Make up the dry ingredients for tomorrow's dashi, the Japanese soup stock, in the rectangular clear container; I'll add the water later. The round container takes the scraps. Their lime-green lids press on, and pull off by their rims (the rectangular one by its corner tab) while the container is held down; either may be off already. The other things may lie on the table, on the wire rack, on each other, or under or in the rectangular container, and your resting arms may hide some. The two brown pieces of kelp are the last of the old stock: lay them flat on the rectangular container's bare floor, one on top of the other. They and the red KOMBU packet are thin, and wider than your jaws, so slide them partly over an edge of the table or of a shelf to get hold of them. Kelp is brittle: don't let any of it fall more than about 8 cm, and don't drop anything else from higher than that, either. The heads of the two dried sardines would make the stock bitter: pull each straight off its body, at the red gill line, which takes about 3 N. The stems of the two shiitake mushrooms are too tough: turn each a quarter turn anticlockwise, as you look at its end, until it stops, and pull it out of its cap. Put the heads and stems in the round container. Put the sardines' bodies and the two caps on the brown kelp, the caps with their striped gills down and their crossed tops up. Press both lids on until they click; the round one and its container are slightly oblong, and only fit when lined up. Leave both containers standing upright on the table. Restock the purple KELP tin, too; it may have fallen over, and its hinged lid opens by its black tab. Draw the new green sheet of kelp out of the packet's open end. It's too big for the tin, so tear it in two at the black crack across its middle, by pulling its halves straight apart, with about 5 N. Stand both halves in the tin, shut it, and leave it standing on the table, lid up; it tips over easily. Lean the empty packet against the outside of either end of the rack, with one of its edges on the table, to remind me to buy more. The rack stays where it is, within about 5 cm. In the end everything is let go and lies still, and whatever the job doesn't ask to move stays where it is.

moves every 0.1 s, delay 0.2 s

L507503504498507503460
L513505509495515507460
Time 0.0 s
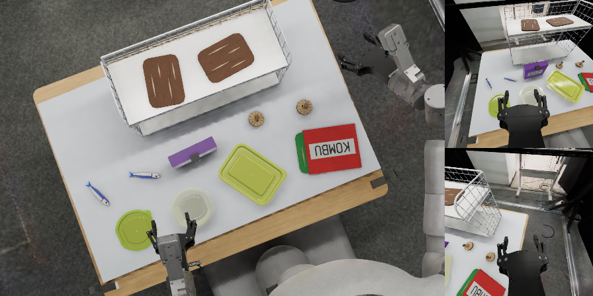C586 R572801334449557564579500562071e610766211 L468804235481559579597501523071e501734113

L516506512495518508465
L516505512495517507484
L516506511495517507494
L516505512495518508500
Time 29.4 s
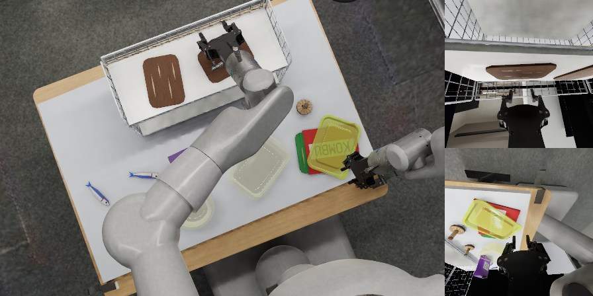C586 R575828259476596484547498412029e637699273 L492785339465567565412500453049e469723236

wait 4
L500506500
L500511501
L500513500
L500510499
L500508499
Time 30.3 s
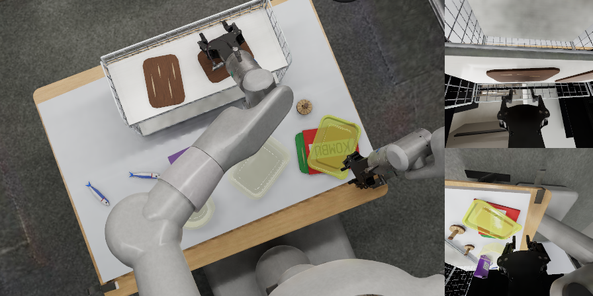C586 R575828259476596484547498412029e637699273 L493788339465567565412500452049e470723236

L500505500
L500505500
L500506500
L500505499
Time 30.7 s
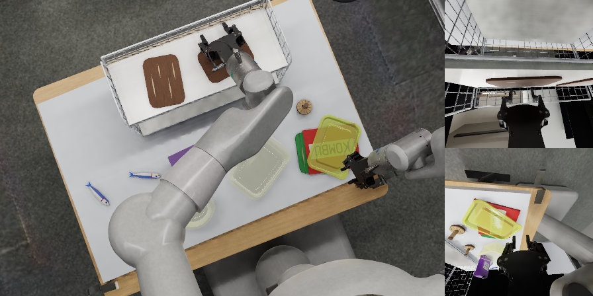C586 R575828259476596484547498412029e637699273 L493791339465567565412500452049e471725235

L500503499
L499503500
L499503500
L500503499
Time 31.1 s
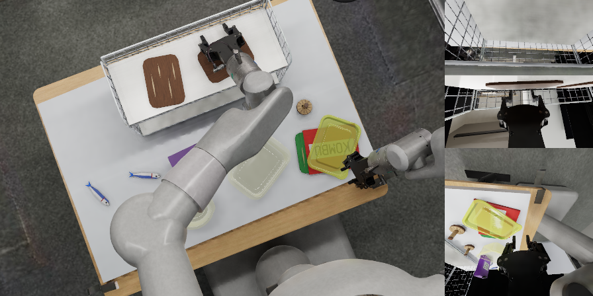C586 R575828259476596484547498412029e637699273 L493792339465567565412500452049e471725235

L500502499
hold
hold
hold
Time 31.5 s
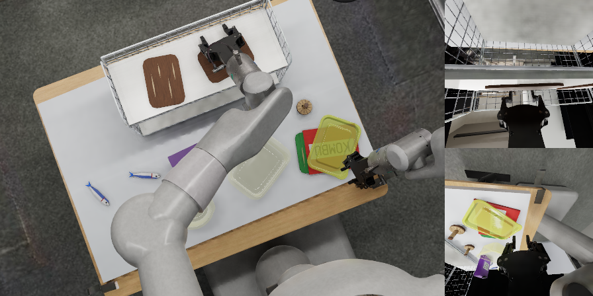C586 R575828259476596484547498412029e637699273 L493793339465567565412500452049e472725235

L500502500
L500503500
hold
hold
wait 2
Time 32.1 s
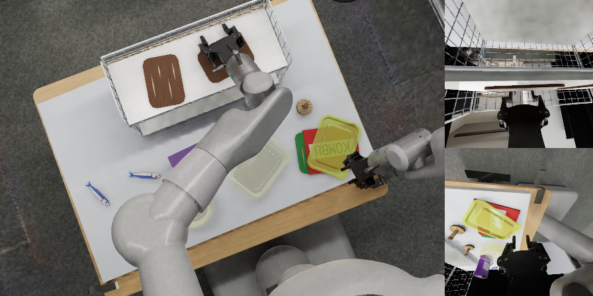C586 R575828259476596484547498412029e637699273 L493793340465567565412500452049e472726235

hold
L500500498
L501499498
L502499495
L502499494
L505499491500502500500
L507499488500505500500
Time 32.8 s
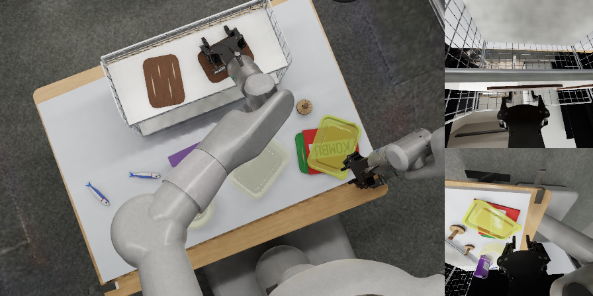C586 R575828259476596484547498412029e637699273 L493793339465567565412500453050e471726235

L508499485500508500500
L508499485500509500500
L508499486500508501500
L508499486500508501500
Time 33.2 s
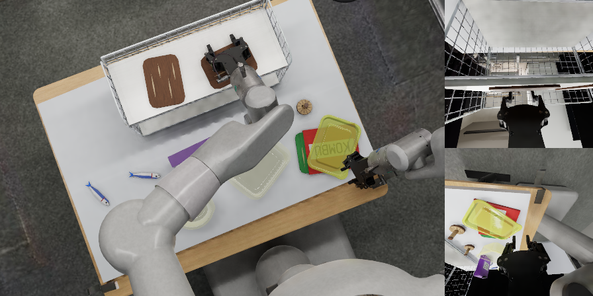C586 R575828259476596484547498412029e637699273 L497793333471567568408500460050e466726233

L508499487500508500500
L505499487500507500500
L503499492500504500500
L500499498
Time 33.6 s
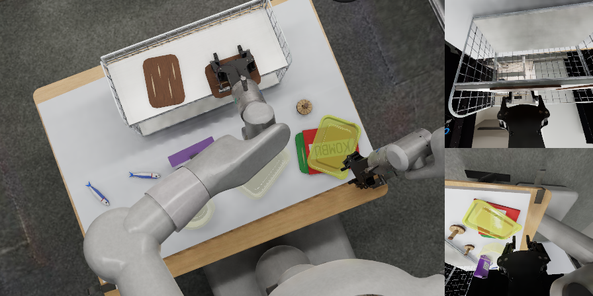C586 R575828259476596484547498412029e637699273 L501793328479567571404500471050e460726230

L498495503
L497490506
L497478507
L497468506
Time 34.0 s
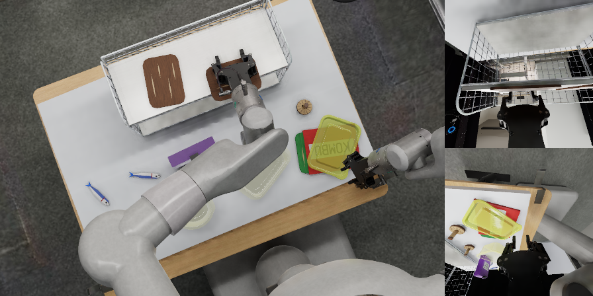C586 R575828259476596484547498412029e637699273 L501792326481567571404500473050e458725229

L498476504
L498489503
L499497501
L499497501
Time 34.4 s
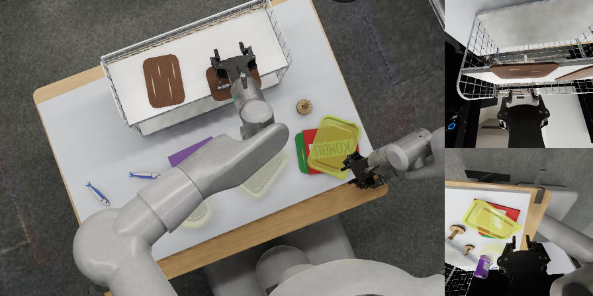C586 R575828259476596484547498412029e637699273 L501785328481567571404500473050e457722230

L499497501
L499497501
L499497501
L499498501
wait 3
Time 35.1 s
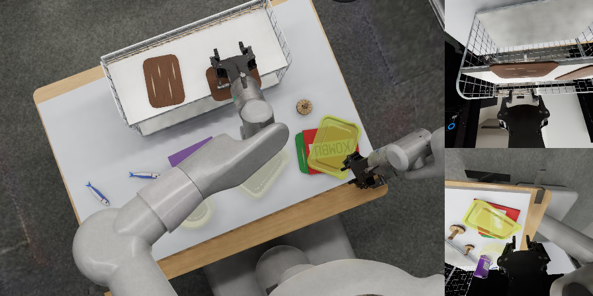C586 R575828259476596484547498412029e637699273 L501784328480567571404500473050e456722229

L503500487502499493473
L507501473504499485473
L507505466503499482481
L506505467503499483495
L505505470504499483500
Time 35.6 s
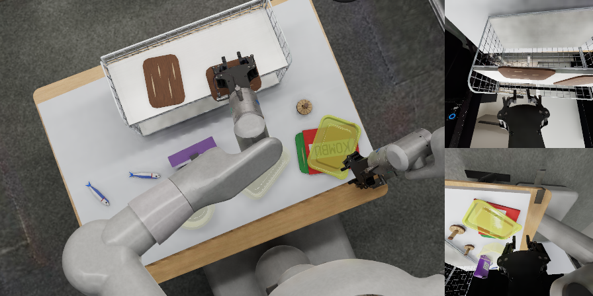C586 R575828259476596484547498412029e637699273 L503784322489567574405515472025e451724224

L503506471504499482500
L500507473503498482500
L497507475503498483500
L496508477504499483500
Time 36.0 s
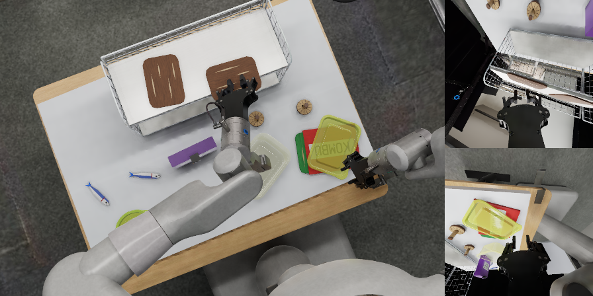C586 R575828259476596484547498412029e637699273 L505785310505563578413540473023e441729210

L494509478503498482500
L493509479503498482500
L494508480503498483500
L493509479503498483500
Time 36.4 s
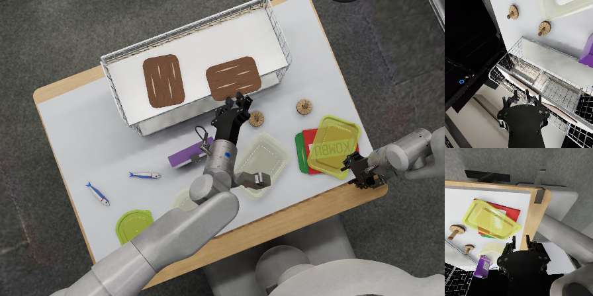C586 R575828259476596484547498412029e637699273 L505787302518556581425561475023e435732197

L494508480503498483500
L492509482503498483500
L491508486503498483500
L489509493503498483500
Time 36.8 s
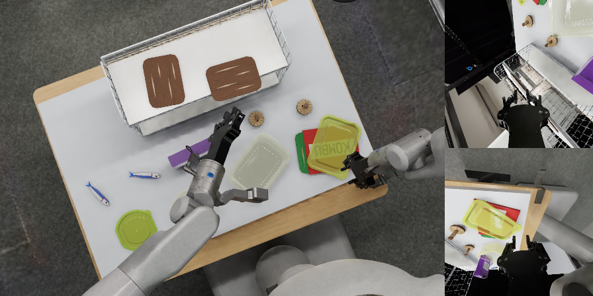C586 R575828259476596484547498412029e637699273 L503789294530545584444580478023e432733184

L489508499503498483500e506510485
L488507505503498485500e507511491
L490506508503499487500
L492504508502499490500
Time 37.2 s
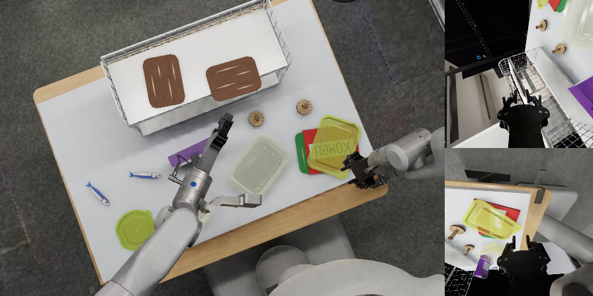C586 R575828259476596484547498412029e637699273 L499791292539529587470594482023e433736176

L494503507501499492500
L496502506501499493500
L496502505502499494500
L497502505501500495500
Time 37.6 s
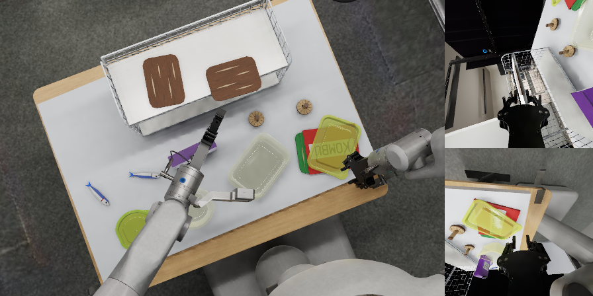C586 R575828259476596484547498412029e637699273 L496792295542521589484598485023e435739176

L497502505501500495500
L496500506502499495500
L497501504501499496500
hold
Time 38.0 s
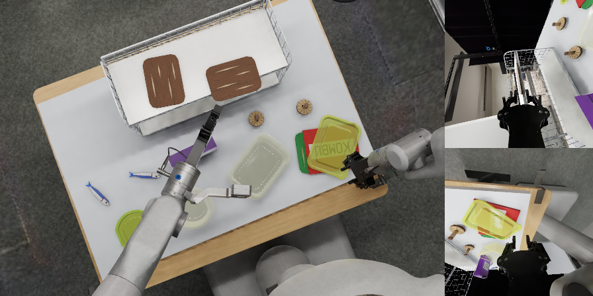C586 R575828259476596484547498412029e637699273 L495793297543515589492599487023e436741177

hold
hold
hold
L503502505
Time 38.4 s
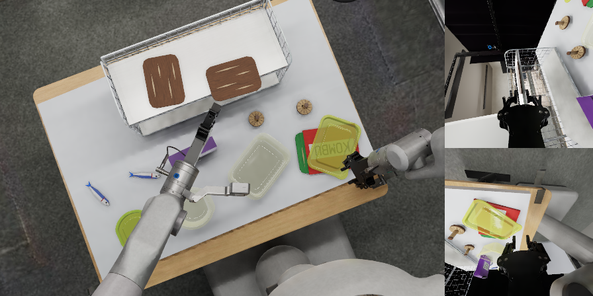C586 R575828259476596484547498412029e637699273 L494793297542514590494599488023e437742178

L506502510
L508501512
L507502513
L506502513
L506502513
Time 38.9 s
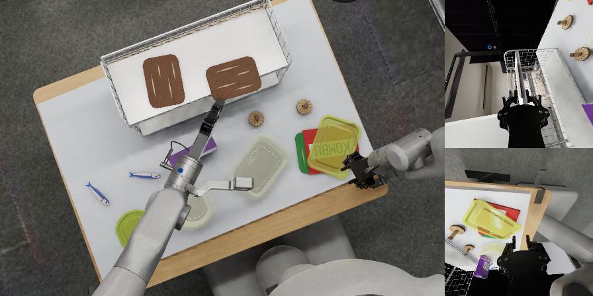C586 R575828259476596484547498412029e637699273 L497794301542513590495599488023e439743181

L504501507500501501494
L502500502500501501494
L500501500500500501489
L500501500499500500490
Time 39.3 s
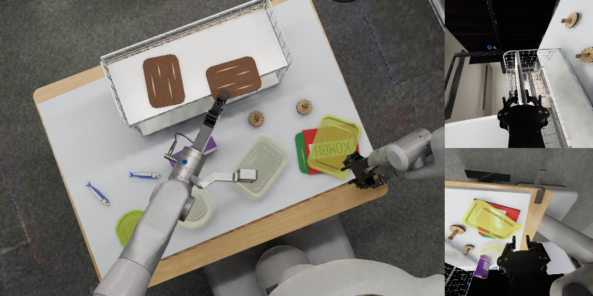C586 R575828259476596484547498412029e637699273 L499794305543513589495599488020e441745184

L500501500499500500492
L500500500500500500494
L500500500500500501495
L500500500500500501496
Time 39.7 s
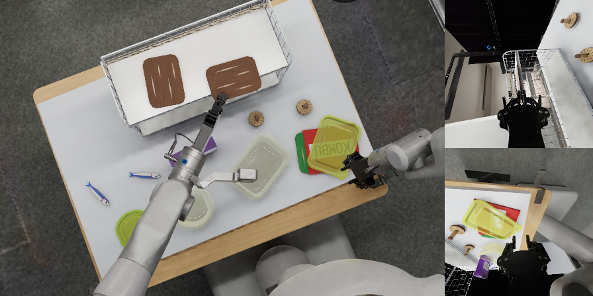C586 R575828259476596484547498412029e637699273 L499794305543514589494599487006e441745184

hold
hold
L499491499500500500504
L499481499
L498475500
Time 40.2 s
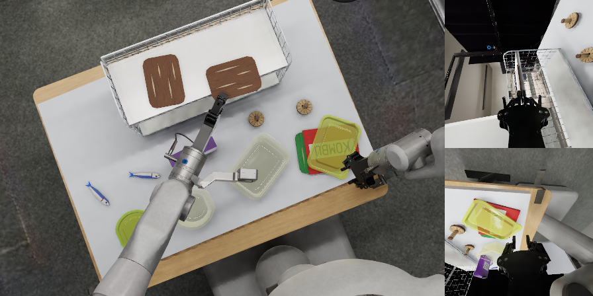C586 R575828259476596484547498412029e637699273 L499793305543514589494599487005e441744184

L499473501
L499483501
L499494501
hold
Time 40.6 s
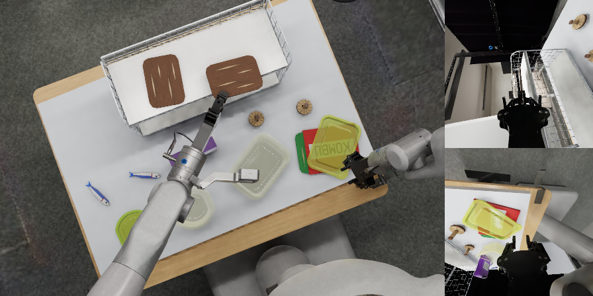C586 R575828259476596484547498412029e637699273 L499785305543514589494599487004e438741182

hold
L504502487498497497500
L509505473496494493500
L514510465494493491500
L510506477496496494500
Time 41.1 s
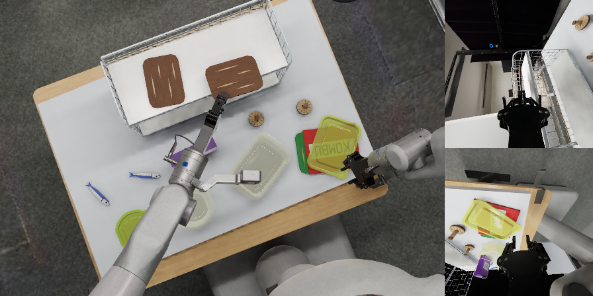C586 R575828259476596484547498412029e637699273 L499784304541514590496599487004e437741181

L510507477496496494500
L509508472495493493500
L514512466494493491500
L514515467493493491500
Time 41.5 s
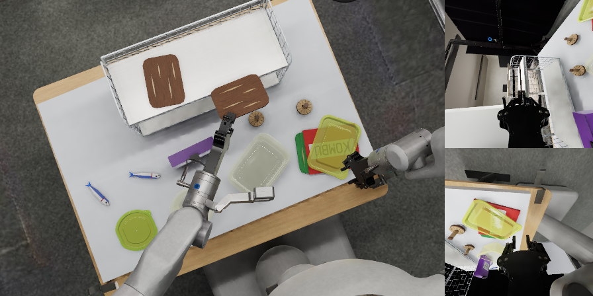C586 R575828259476596484547498412029e637699273 L504787291534516593509598480004e438743172

L514518467492493491500
L512516471493493492500
L513517472492493492500e513509479
L513518471491493491500e515509478
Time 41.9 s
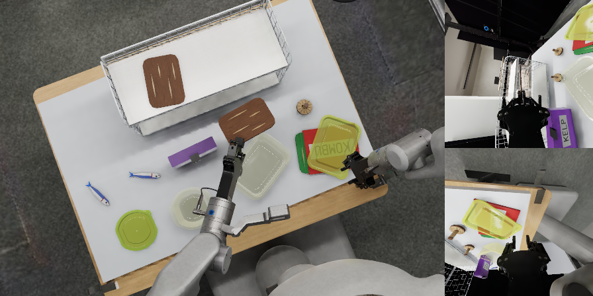C586 R575828259476596484547498412029e637699273 L508793279526522594523593472004e441746164

L511517474492493492500
L511516475492493493500
L512517473491493492500
L511516475492494493500
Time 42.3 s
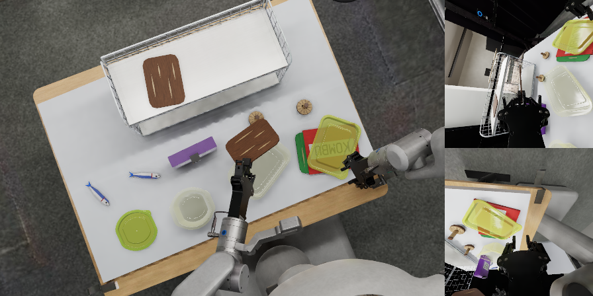C586 R575828259476596484547498412029e637699273 L512801268519530593537586465004e446749157

L509516480490494493500
L508515483489493493500
L507511487492494494500
L503511495490494493500
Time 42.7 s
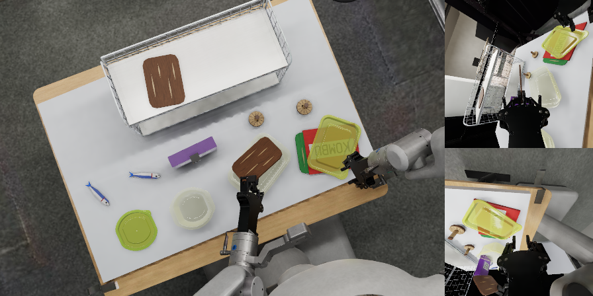C586 R575828259476596484547498412029e637699273 L516808258513542590549576457004e451750152

L499511502488493492500
L499504505493495495500
L499502505495497497500
L499503505495497497500
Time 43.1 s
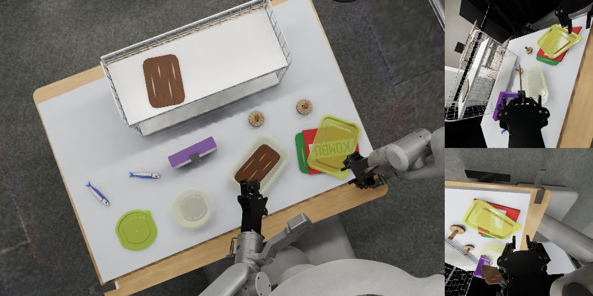C586 R575828259476596484547498412029e637699273 L517813256510553584559565452004e454752151

L498501507496497497500
L499501507496498497500
L498501507496498497500
L498501507496498497500
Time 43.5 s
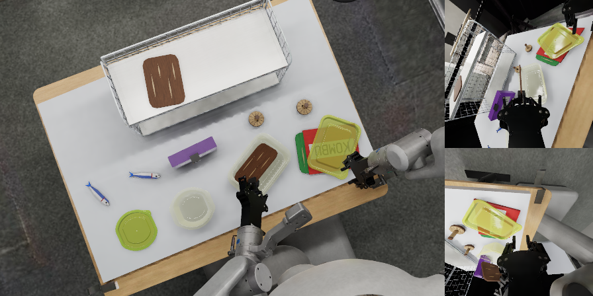C586 R575828259476596484547498412029e637699273 L516815258509560580564558449004e455754152

L498501505497498498500
L499499504
L501499502
hold
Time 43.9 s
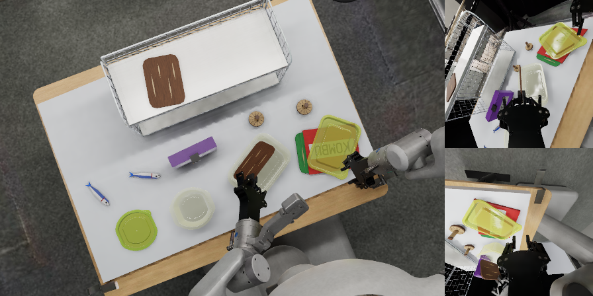C586 R575828259476596484547498412029e637699273 L515816260509563577567553448004e456755154

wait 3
L500510500
L500521501
L500525500
L500523500
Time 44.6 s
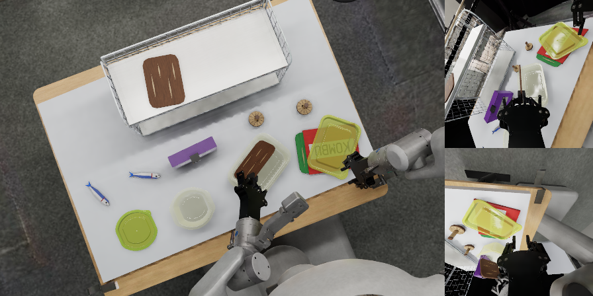C586 R575828259476596484547498412029e637699273 L515818260509563577568553448004e457755154

L500518500
L500513500
L501506500501499500514
L500502500501499500509
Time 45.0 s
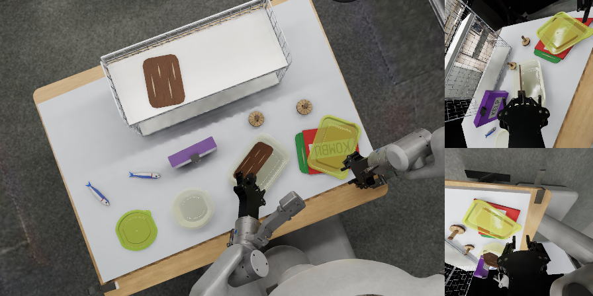C586 R575828259476596484547498412029e637699273 L515827260509564577568552448004e459757155

L501500500500500500505
hold
hold
hold
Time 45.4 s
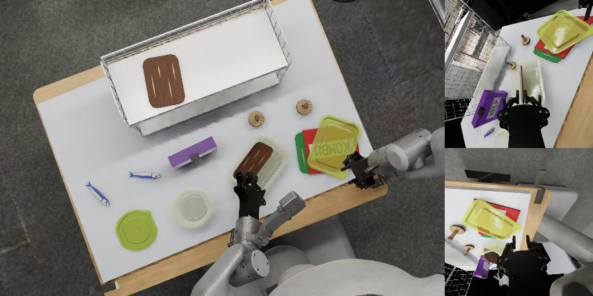C586 R575828259476596484547498412029e637699273 L515828260508563577568553449013e460757155

L501497496
L502495492
L502488490
L502481492
L501470496
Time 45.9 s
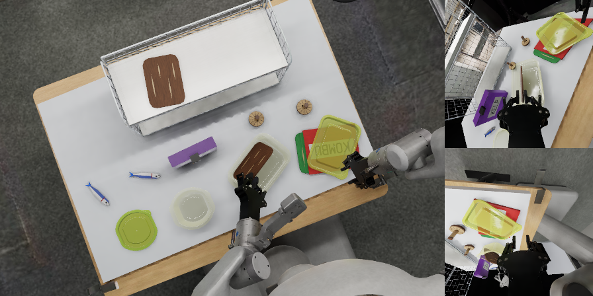C586 R575828259476596484547498412029e637699273 L516826259508563577568553449013e459757154

L500464498
L500477499
L499493499
L498500499
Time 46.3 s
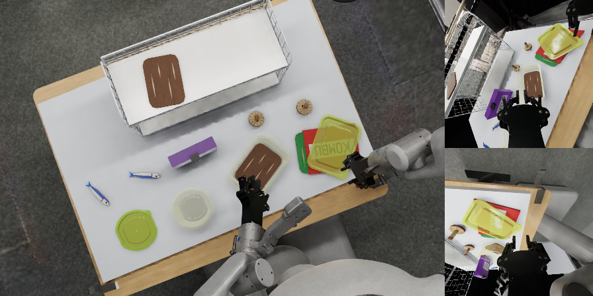C586 R575828259476596484547498412029e637699273 L517814258508563577568553449013e457755152

hold
hold
hold
L489488507493504503538
L478474516487508505538
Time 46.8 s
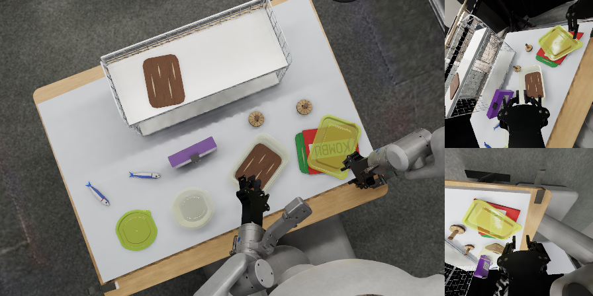C586 R575828259476596484547498412029e637699273 L516813258509563577568553449013e455754153

L468463531489508506527
L465465533489508506508
L466471532492506505500
L468477531495505505500
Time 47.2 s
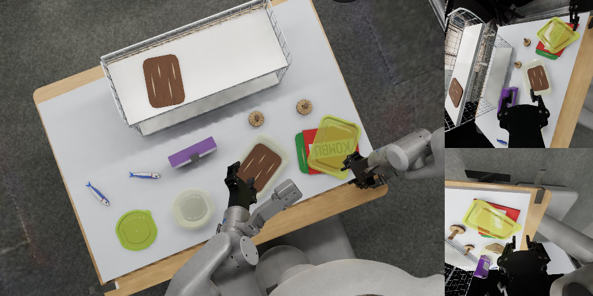C586 R575828259476596484547498412029e637699273 L508805263512578562559545432049e446750165

L471484525494504504500
L470486525494503504500
L470487525494503504500
L471487525495504504500
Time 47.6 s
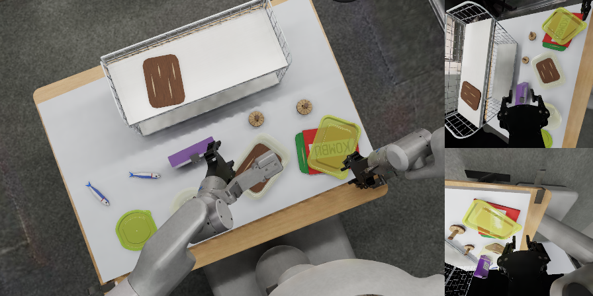C586 R575828259476596484547498412029e637699273 L498798272513584553552540424049e437741179

L470487525495504504500
L470488524494503503500
L471488525494503503500
L472487525495504503500
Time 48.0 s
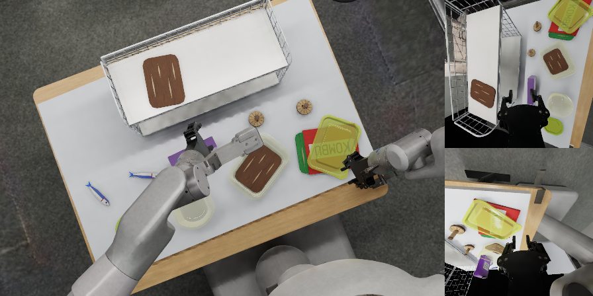C586 R575828259476596484547498412029e637699273 L485793282511590542545533417049e432730190

L472487525495504503500
L471488524494503504500e503484523
L472489525493504504500
L474490525493504503500
